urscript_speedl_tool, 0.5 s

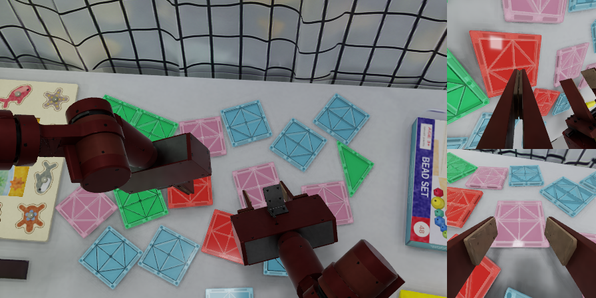R 68 892 318, -19 65 74, 97 0 25, 55. L -60 886 333, 37 93 3, 93 -37 8, 0. Camera 917, 0 91 41, 100 0 0

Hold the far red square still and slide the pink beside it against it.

speedl(in_tool([0.000, 0.001, 0.003, -0.01, 0.01, 0.00]), a=5) # right
rq_move(65) # right
speedl(in_tool([-0.010, -0.004, 0.011, 0.00, 0.00, 0.00]), a=5) # left
rq_move(255) # left
